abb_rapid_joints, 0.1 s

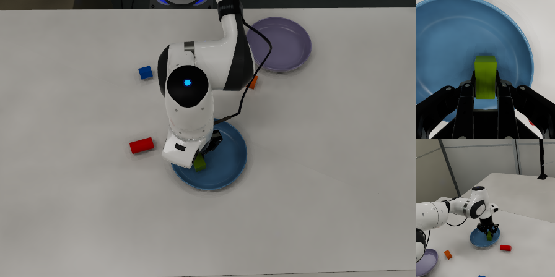R joints 4 39 0 -80 1 119 -19, 724 66 26, 0 4 -100, 40 -92 -3, 28. Camera 1039 78 859, -40 2 -91, 0 100 2
MoveAbsJ [4.5,38.9,0.1,-79.6,1.5,119.1,-19.0], vmax, fine, tool0;
g_MoveTo 28.1;

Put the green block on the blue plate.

MoveAbsJ [5.2,39.6,-0.5,-78.3,-0.4,118.3,-16.8], vmax, fine, tool0;
g_MoveTo 0.4;
